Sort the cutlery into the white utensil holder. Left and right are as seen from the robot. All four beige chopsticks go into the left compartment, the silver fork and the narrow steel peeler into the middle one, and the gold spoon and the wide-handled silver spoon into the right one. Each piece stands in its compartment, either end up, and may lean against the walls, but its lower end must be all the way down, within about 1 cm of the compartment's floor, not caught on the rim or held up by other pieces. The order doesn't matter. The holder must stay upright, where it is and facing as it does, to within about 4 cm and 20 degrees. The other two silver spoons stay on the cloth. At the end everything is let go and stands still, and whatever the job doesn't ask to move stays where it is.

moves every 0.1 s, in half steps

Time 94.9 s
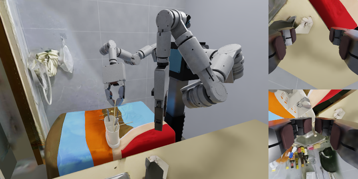C520 R468596440510582444594473478017e501540562 L531591391505600506537493593102e572544368

R498558493
R501548492
R503542492
R501532496
R501524498e492506510
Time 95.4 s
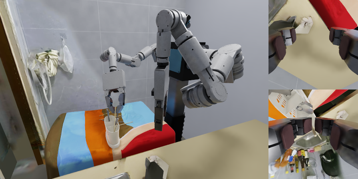C520 R469608438511582444594473478017e502545563 L531591391505600506537493593102e572544368

R501512498e490500509
R497506503
hold
hold
hold
hold
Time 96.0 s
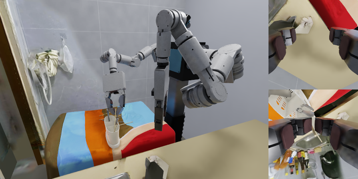C520 R469610438511582444594473478017e501545564 L531591391505600506537493593102e572544368

R500502500500500500512
R500502500500500500512
R501494504
R499488508
R499492504
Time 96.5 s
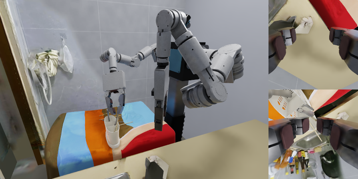C520 R468608439511582444594473478029e501545564 L531591391505600506537493593102e572544368

hold
hold
hold
hold
hold
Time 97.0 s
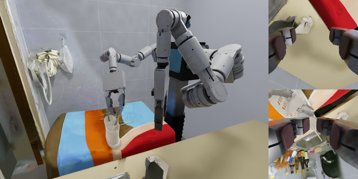C520 R468608439511582444594473478028e501545564 L531591391505600506537493593102e572544368

hold
hold
R504490508
R505482517
R503462533502496511540
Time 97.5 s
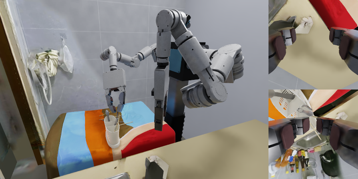C520 R469605442509583445594475478041e500546565 L531591391505600506537493593102e572544368

R504446548506492524540
R498454578518482551540
R494466606529474572534
R478502609540472578514
R461542607548472579500
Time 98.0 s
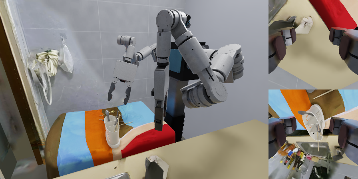C520 R468598463475589462597525496101e499550569 L531591391505600506537493593102e572544368

R448558592551470571500
R439572580553468566500
R435578574556464563500
R434584572561462560500
R442580568562458558500e508546518
